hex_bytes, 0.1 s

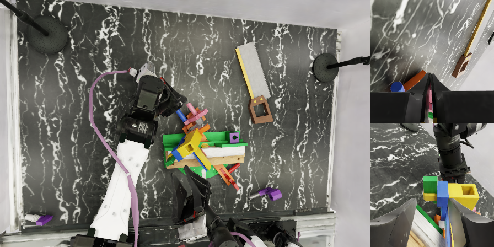R 86 557 -179, -62 -1 79, 69 -50 53, 45. L 109 663 36, 57 70 43, 56 -71 42, 0. Camera 723, 18 98 -7, 98 -18 0

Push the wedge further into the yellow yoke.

8008008008008008008147F38007FF800800800FFF
